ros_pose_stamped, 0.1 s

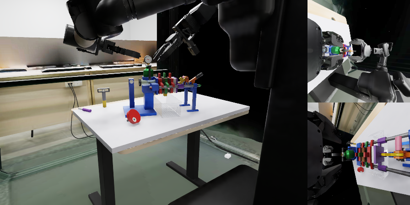R 399 123 246, 27 65 -71, -92 38 0, 82. L 424 202 278, -34 -90 -28, -94 35 0, 33. Camera -407 690 313, 79 -55 -26, -57 -82 0
right_pose: {position: {x: 0.3988, y: 0.1227, z: 0.2463}, orientation: {x: -0.513, y: 0.769, z: 0.212, w: 0.318}}
right_gripper: {position: 0.0824}
left_pose: {position: {x: 0.4238, y: 0.2022, z: 0.2778}, orientation: {x: 0.457, y: -0.657, z: 0.340, w: 0.494}}
left_gripper: {position: 0.0331}

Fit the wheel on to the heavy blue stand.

right_pose: {position: {x: 0.3895, y: 0.0952, z: 0.2534}, orientation: {x: -0.512, y: 0.761, z: 0.223, w: 0.331}}
right_gripper: {position: 0.0820}
left_pose: {position: {x: 0.4184, y: 0.2079, z: 0.2714}, orientation: {x: 0.489, y: -0.643, z: 0.355, w: 0.470}}
left_gripper: {position: 0.0746}
